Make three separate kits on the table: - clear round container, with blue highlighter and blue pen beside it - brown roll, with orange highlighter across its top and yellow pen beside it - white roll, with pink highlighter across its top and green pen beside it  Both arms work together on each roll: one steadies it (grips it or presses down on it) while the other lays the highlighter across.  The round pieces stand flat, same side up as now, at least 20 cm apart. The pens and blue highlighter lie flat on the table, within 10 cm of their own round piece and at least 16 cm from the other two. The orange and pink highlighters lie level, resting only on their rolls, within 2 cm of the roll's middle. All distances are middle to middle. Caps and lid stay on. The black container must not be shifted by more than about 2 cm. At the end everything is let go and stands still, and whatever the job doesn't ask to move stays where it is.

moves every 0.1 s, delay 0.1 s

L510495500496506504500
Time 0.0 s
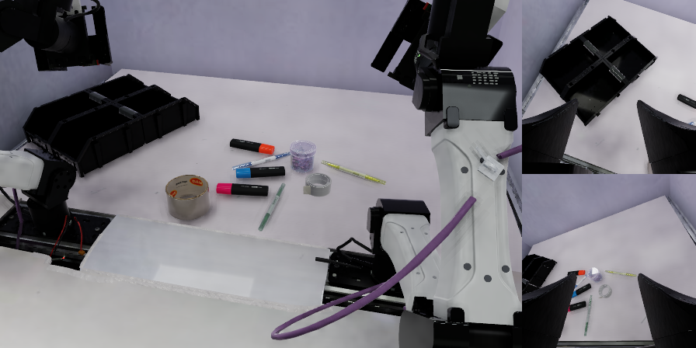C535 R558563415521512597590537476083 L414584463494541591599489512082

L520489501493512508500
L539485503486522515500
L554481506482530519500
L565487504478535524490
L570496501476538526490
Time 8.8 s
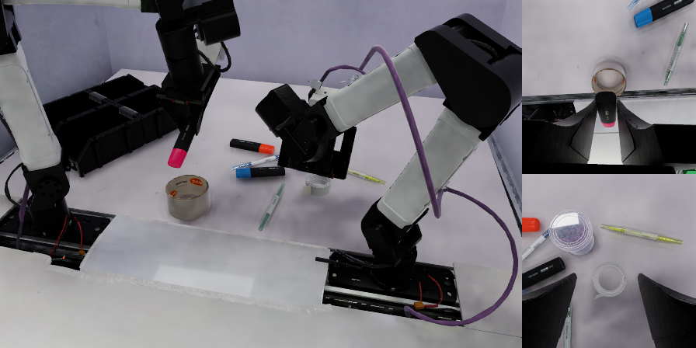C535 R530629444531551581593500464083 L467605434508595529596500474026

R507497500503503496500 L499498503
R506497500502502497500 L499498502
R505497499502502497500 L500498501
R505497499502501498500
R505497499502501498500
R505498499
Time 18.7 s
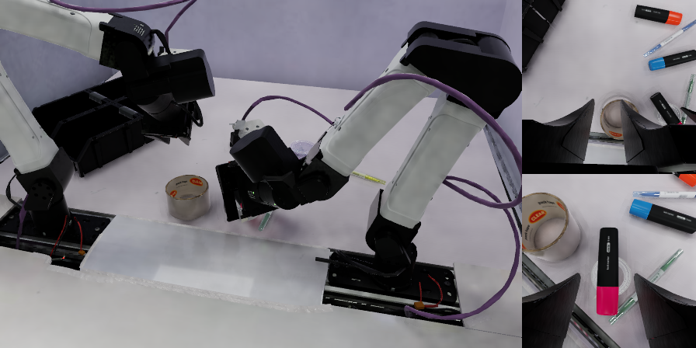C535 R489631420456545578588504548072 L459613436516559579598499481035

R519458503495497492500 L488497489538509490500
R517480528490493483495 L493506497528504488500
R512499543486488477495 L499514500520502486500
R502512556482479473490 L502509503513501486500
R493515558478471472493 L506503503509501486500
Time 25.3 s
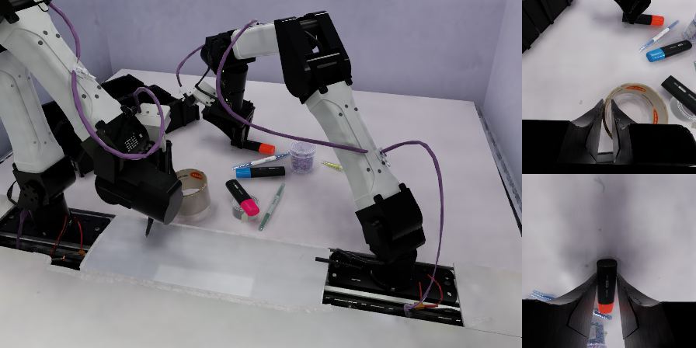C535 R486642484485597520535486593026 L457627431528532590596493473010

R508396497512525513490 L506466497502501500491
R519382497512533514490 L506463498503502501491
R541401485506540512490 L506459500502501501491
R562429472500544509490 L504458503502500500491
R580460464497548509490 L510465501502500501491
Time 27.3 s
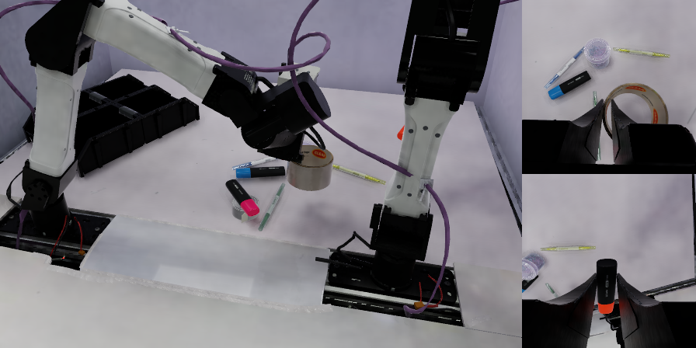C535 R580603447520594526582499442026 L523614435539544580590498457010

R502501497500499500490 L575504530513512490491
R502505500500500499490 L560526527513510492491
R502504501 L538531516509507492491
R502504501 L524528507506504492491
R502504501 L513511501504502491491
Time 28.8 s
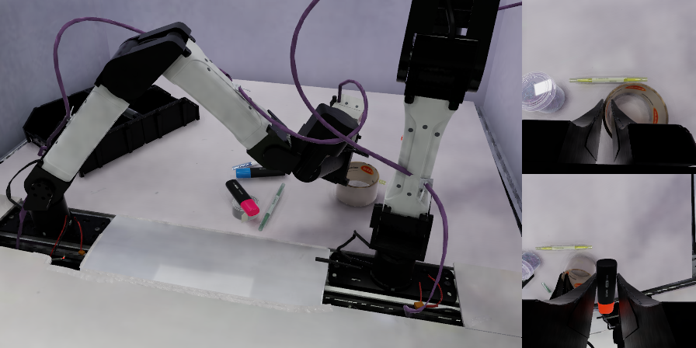C535 R580604447519595526582499443026 L544631445552532579584500445009

L501498499
L501498499
L501498499
L501498499
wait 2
L499498501
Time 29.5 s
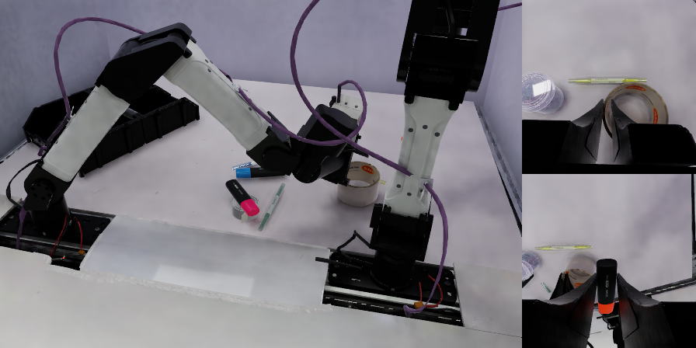C535 R580605447519595526582499443026 L544631445552531579584499445009

L499498501
L498498502
L499498501
R491504505 L498498502
R483509511 L499498501
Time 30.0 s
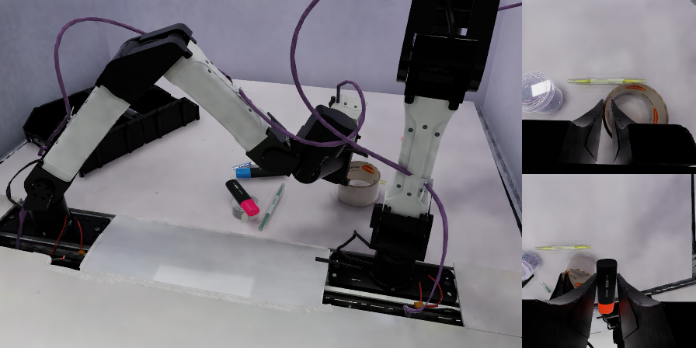C535 R580605447519595526582499443026 L544631445553530579584498445009

R467517518495500498490 L498498501
R455523523490499497490 L499498501
R456538517486499496490 L498498501
R465547509485501496490 L498498502
R481536499491504496490 L498498501
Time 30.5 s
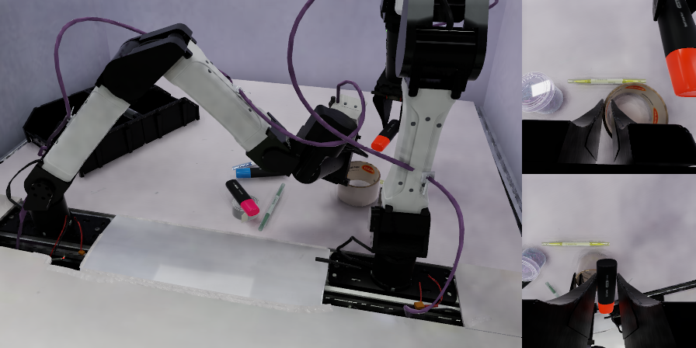C535 R564615452520597516585490449026 L544631445553530579584498445009

R490526494495504496490 L498498501
R496514495499504497490 L498498501
R497506498502502498490 L498499502
R497503499 L498498502
R497502498 L499499501
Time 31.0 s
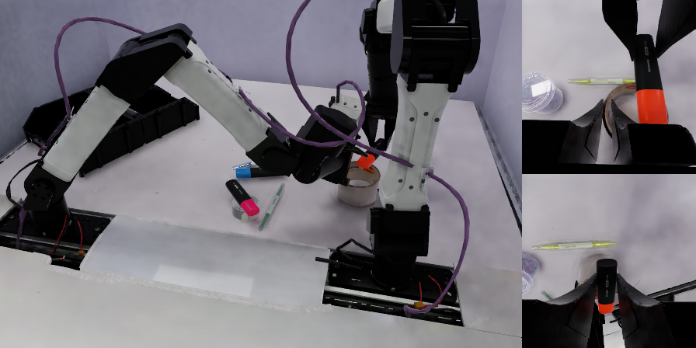C535 R561623450523597511583486446026 L544631445552530580584498445009

R498504498499500499490 L499499501
R498507498497500499490 L499498501
R499506498497500499490 L499498501
R499506497496500499490 L499498501
R499506497496500499490 L499498501
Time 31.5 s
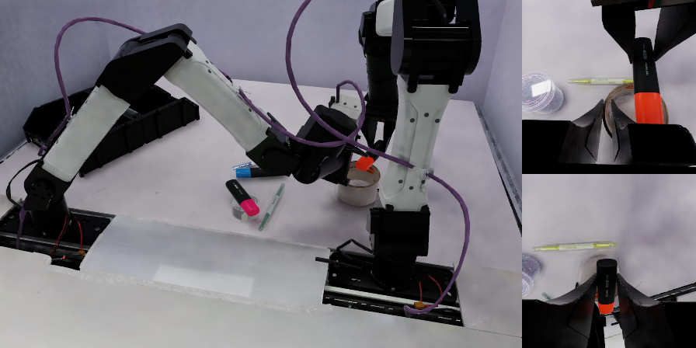C535 R561623450523596513583487445026 L544631445552530580584498446009

R499506497496499499490 L499498501
R499506497496499499490
R499506497496499499490
R499506497496499499490
R499506497496499499490
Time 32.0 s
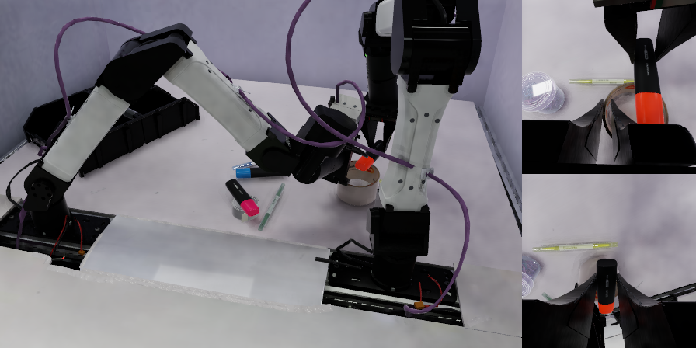C535 R561623450524596512583487445026 L544631445552530580584498446009

R499505497496499499490
R500503497
R500500497
R501499497
R500499498
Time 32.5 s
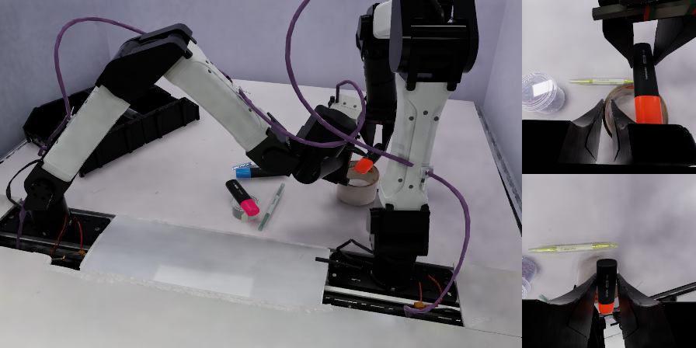C535 R561625450524596510583485447026 L544631445552530580584498446009

R500499497
R500499498
R500499498
R500499497
R500499497
R500499497
R500499498
R497496492
R494493487500500500490
R491492483
R490491481502501500490
R492490487504501500490
R493493492505502500490
R496496496503502500490
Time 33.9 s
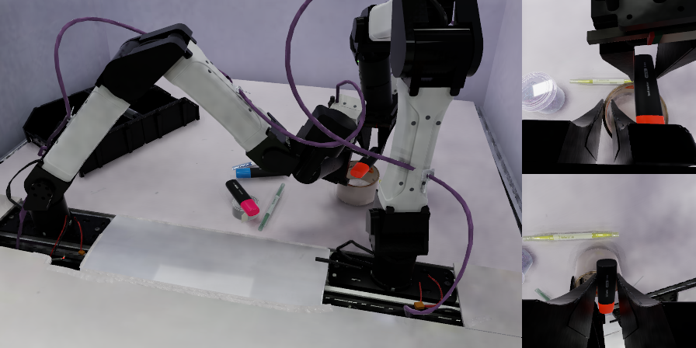C535 R557624445524596511584485447026 L544631445552530580584499446009

R498499498503502500490
R500502500501501500490
R500507500499501500490
R500504501
R500504501
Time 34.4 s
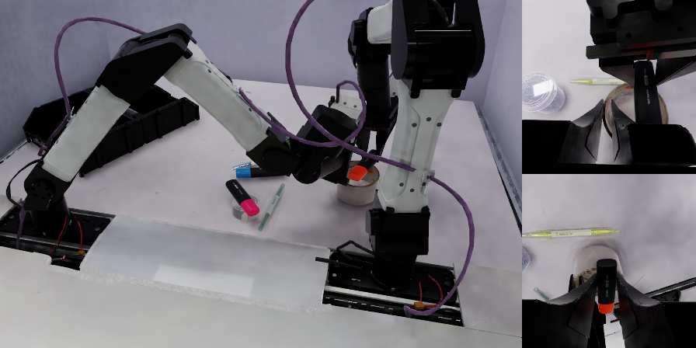C535 R557626444524596510583484447026 L544631445552530580584499446009

R500502500
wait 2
R500504500 L500503500
R500508500 L500506500
R500509500 L500508500
R500509501 L500510500
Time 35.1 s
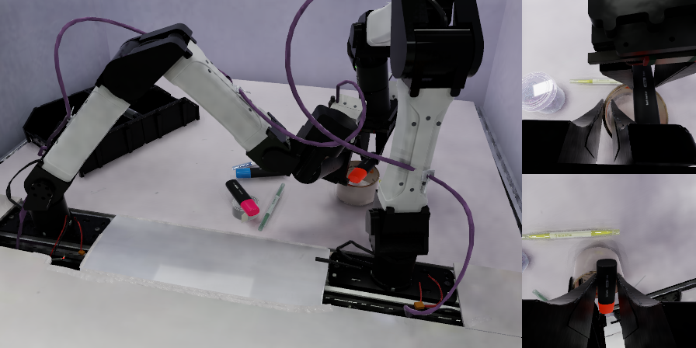C535 R557627444525597509583484447026 L544631445552530580584499446009

R500509501500500500519 L500510500
R500509501500500500519 L500511500
R500508500500500500518 L500511500
R499506501 L501511500
R501502503 L500511500500500500515
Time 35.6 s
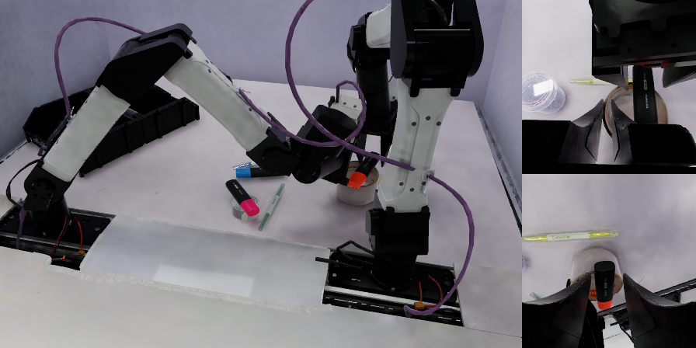C535 R557628444526596509583483447043 L543631446551530580584499446009

R503497505 L501511499500500500515
R504495506 L502504499500500499514
R504491507 L503497500
R505489508 L503493500500500498500
R505487509 L504490500
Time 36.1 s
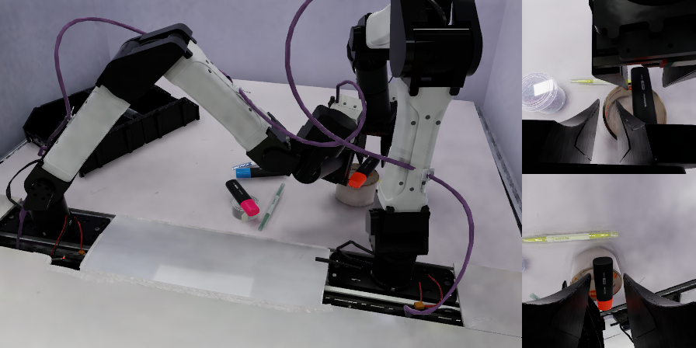C535 R558628445526596509583483446043 L543631446551531580584499447021

R502484507502499504500 L502482496500499496500
R498481506502498506500 L501473493500498495500
R498476506503498507506 L501463492500498494500
R499471507505498507506 L502453490500498492500
R500470506505498506508 L496449490498502493500
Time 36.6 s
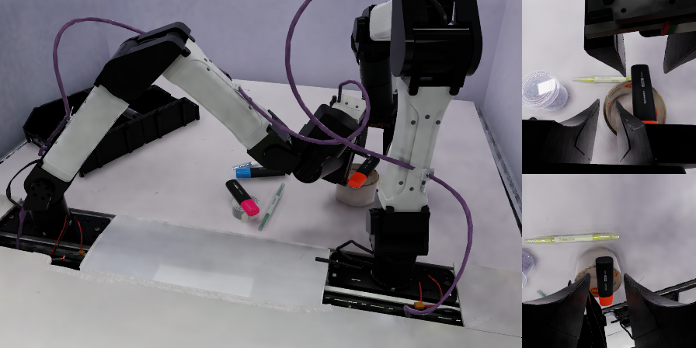C535 R558624447523597511583486446048 L543628444550531581585501447021

R501470505505499506500 L488453490496505496500
R500470503505498505508 L470465502490513504512
R500469502505498506506 L454481512484522512512
R498469499505498506512 L448500516480530520520
R497467497506498506509 L449509519478535524514
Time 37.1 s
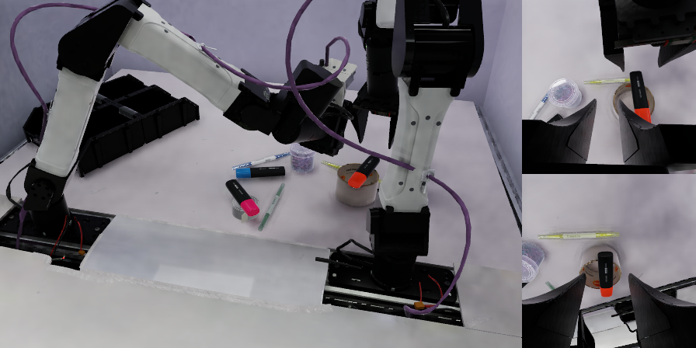C535 R559618448520597513584490446058 L534614445557539572579498438031

R496467496506499507514 L457512510478541527521
R496466495506499507509 L461515499479547529514
R496466495506499507514 L458531494480549535511
R495467495506498507509 L456538494481550537500
R491467493505498506506 L462545491484544532500
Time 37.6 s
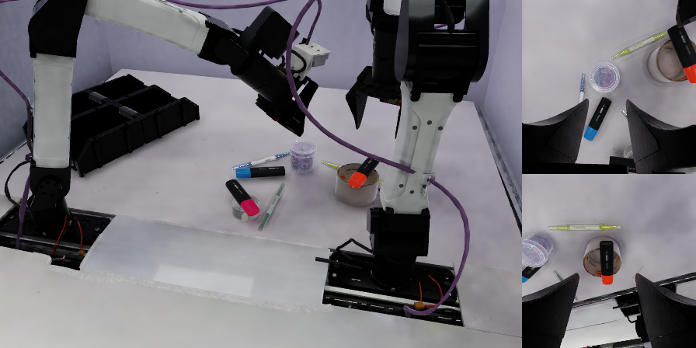C535 R558610447515597517584497445081 L514614457558574533546503411052

R488467491505499506500 L467558488486539529500
R489471492504499505500 L474558483489528521500
R491475493503500504500 L485545484492519511500
R495489497501500502500 L496526488495511503500
R499501500499500500500 L499520491496507500500
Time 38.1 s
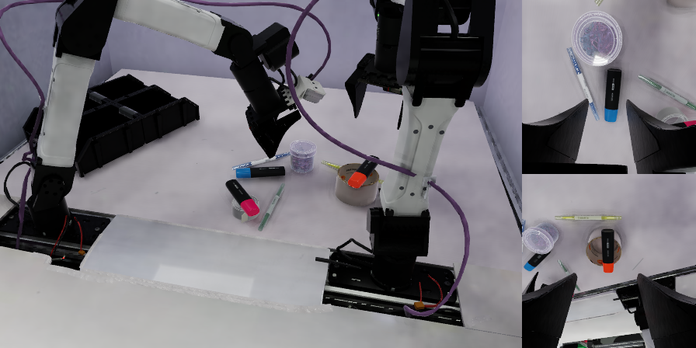C535 R557604445513598518584499446082 L505629456542590509518501402052

R500503501 L501516494496505499500
R500502501 L503514495497504498500
L504513495497503498500
L503512495497503498500
L503512495496503498500
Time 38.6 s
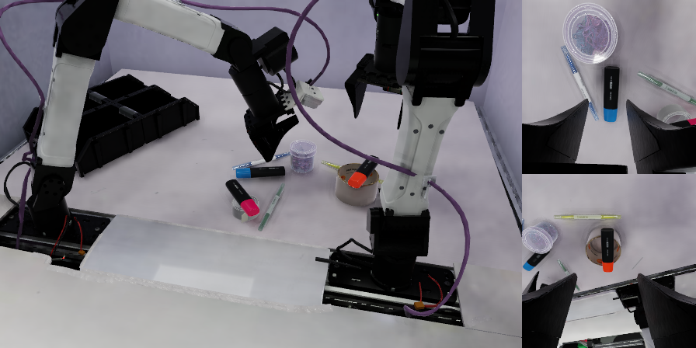C535 R557604445513598517584498446082 L504630455542591508516501401052

L503512495496503498500
L503512495496502498500
L503512496497502498500
L503512496497502498500
L503511496497502498500
L503511496497502498500
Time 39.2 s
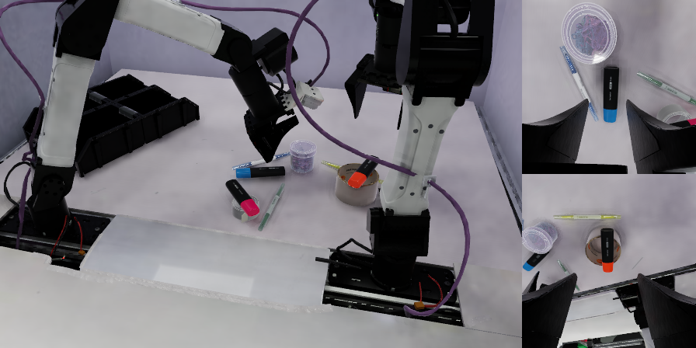C535 R557604445513598517584498446082 L504631455542590508516501401052

L503511496497502498500
L503511496497502498500
L503511496497502498500
L503510496497502498500
L503509496497502499500
L503506498497502499500
L503505499
